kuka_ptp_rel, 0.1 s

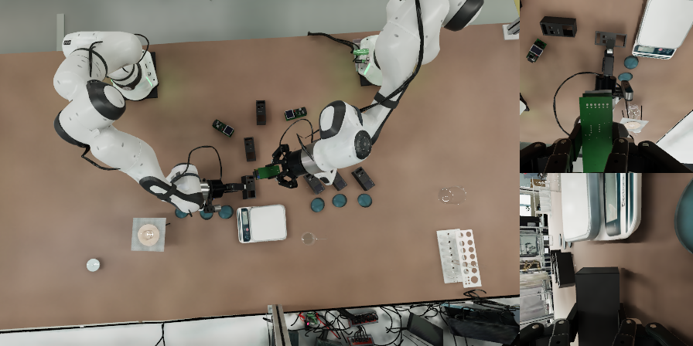R joints -4 46 34 -116 89 144 -65, 478 -82 34, -2 89 -46, 1 -46 -89, 44. L joints -73 5 30 -112 -44 139 -115, 457 10 378, 7 -63 -77, 99 15 -4, 35. Camera 584 -39 1525, -11 1 -99, 7 100 0

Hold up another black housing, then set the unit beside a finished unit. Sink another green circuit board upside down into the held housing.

R: GRIP(4.3)
L: PTP_REL {A1 -0.13, A2 0.14, A3 -0.05, A4 0.28, A5 0.17, A6 0.16, A7 -0.16}
L: GRIP(0.0)
